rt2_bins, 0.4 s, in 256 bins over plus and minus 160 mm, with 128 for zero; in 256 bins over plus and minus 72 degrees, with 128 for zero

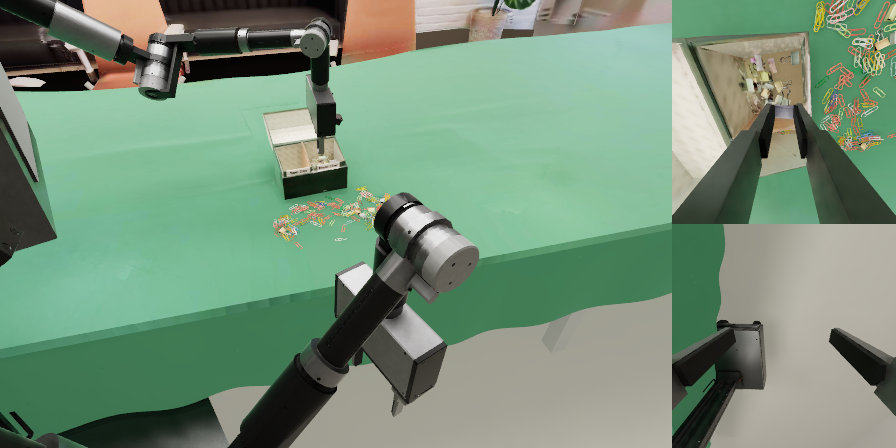R 385 -413 125, 0 2 -100, 2 -100 -2, 82. L 665 204 125, 3 8 -100, -35 -93 -9, 16. Camera 152 -666 680, 42 65 -63, 84 -54 1

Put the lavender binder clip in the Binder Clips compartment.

0 128 128 128 128 128 128 0 132 136 92 128 128 128 219
